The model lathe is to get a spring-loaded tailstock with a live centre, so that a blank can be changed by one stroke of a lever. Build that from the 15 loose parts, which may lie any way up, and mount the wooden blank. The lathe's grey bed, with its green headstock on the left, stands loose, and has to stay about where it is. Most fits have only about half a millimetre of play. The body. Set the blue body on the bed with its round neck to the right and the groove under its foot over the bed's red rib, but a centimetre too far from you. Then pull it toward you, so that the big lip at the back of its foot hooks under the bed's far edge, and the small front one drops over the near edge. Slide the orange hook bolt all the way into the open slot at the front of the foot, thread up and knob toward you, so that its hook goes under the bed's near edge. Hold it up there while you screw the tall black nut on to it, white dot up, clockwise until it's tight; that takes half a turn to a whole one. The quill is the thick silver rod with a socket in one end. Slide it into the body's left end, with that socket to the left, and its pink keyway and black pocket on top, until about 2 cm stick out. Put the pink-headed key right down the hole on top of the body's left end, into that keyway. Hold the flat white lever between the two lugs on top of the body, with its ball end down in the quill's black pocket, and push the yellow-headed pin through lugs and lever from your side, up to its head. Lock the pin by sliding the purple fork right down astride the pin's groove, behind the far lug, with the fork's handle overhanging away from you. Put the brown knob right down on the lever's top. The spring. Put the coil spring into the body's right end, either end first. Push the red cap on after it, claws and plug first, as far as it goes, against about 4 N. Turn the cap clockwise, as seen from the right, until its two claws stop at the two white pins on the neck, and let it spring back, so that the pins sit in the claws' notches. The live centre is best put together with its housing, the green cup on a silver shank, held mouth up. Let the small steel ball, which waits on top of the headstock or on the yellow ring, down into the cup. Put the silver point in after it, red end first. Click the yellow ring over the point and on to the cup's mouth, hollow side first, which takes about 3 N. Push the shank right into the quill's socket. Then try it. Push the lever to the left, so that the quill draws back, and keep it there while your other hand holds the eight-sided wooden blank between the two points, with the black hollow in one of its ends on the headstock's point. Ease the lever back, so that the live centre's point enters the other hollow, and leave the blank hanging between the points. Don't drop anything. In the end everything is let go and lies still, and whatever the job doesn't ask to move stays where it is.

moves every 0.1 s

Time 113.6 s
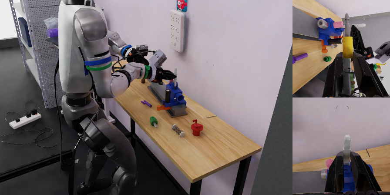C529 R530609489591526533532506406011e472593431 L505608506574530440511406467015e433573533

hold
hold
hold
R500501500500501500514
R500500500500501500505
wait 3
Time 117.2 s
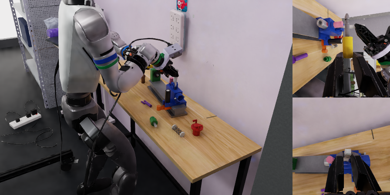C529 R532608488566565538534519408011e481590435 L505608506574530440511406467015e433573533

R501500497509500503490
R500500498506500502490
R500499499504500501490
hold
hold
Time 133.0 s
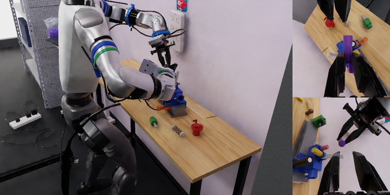C529 R519596474510513599540408508022e487574401 L522600486520579442411540523013e471557532

L506492499
L506492499
L506492499
L506492499
L505494499
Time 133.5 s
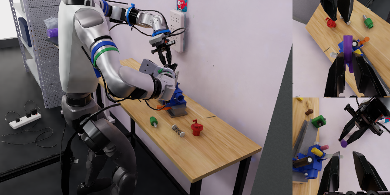C529 R519596474510512599540408508022e487574401 L523599486522578441412541523013e472557532

L503496499
L501498500
hold
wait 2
R500500507499501500500
R500499513497502500500
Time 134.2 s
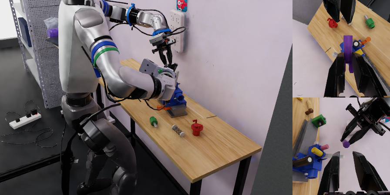C529 R520596475511514598540409508022e487574401 L523599486522578441412542523013e472556532

R501500518
R501500520
R501501517
R501502513
R500502509
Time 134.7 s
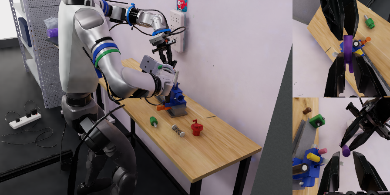C529 R520596481512515598540409509022e488576404 L523599486522578441412542523013e472556532

R500501507
R500501505
R500500504
R499500503
R499500502
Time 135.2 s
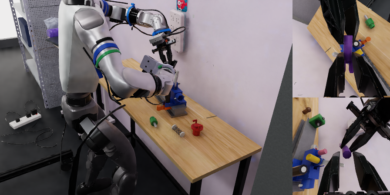C529 R520597482512515598541409509022e488576405 L523599486522578441412542523013e472556532

R499500502
R499499502500499499478
R499499501501499499478
R499500501500499500488
R499500501500499500488
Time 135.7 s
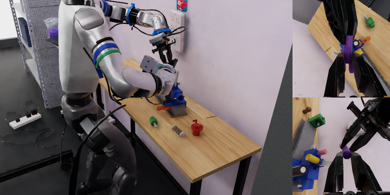C529 R520597483512515598540409509012e489577405 L523599486522578442412542523013e472556532

R499500500500500500488
hold
hold
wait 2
L501500499500500500514
L501500499500500500511
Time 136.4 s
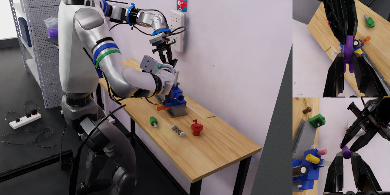C529 R520597483512515598540409509012e489577405 L523599486522578442412542523014e472556532

L501500499500500500509
R502501499
R502501499
R502501499
L498496504
L496492507
L494483513
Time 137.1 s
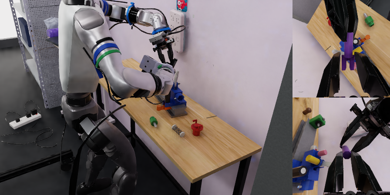C529 R520597483511515598540409509012e488577405 L523597488522579442412542523023e470556533

L492475516
R500499501500503505490 L493480517492495493500
R500498502499507510490 L494489514484490487500
R500494505498511517490 L495507511479485483520
R501491508496514521490 L497517508479484481520
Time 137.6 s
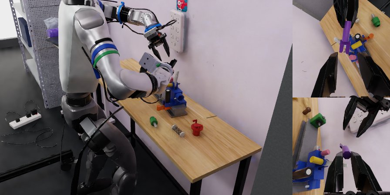C529 R520597483518520596552415508012e487577404 L520595495541564435416555502036e459558538

R502490511493513521490 L499529508480482481533
R503491512491512520490 L500537510481481482522
R503493513490510518490 L500541510481480484527
R503494514489509516490 L498541508482480486517
R504496514487508515490 L497533508484480489509
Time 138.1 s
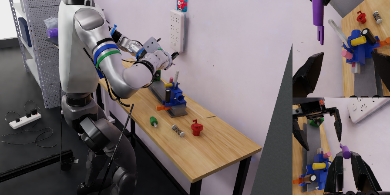C529 R522593489526539588573433508012e490577407 L521612498572531438437567461078e451573533

R503498514485508514490 L496526508485481491500
R503500515483508514490 L495516506489486494500
R504501514482509514490 L495510503492490497500
R507503514479511515490 L494506502496495499500
R510505514476514516490 L495504499497498500500
